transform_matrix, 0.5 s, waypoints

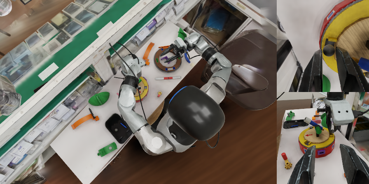R 262 -178 160, 21 96 -16, 98 -21 0, 31. L 333 -4 77, 1 1 -100, -100 6 -1, 15. Camera 82 155 919, 18 -16 -97, -67 -74 0
right matrix: 0.036 0.977 0.209 0.262 0.159 -0.212 0.964 -0.178 0.987 -0.002 -0.164 0.160; gripper: 0.031
left matrix: -0.056 -0.998 0.015 0.333 -0.998 0.056 0.013 -0.004 -0.013 -0.014 -1.000 0.077; gripper: 0.015

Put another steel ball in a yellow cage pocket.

right matrix: 0.035 0.978 0.207 0.262 0.159 -0.210 0.965 -0.178 0.987 -0.001 -0.163 0.160
left matrix: -0.051 -0.999 0.003 0.331 -0.999 0.051 0.012 -0.004 -0.012 -0.002 -1.000 0.068; gripper: 0.000
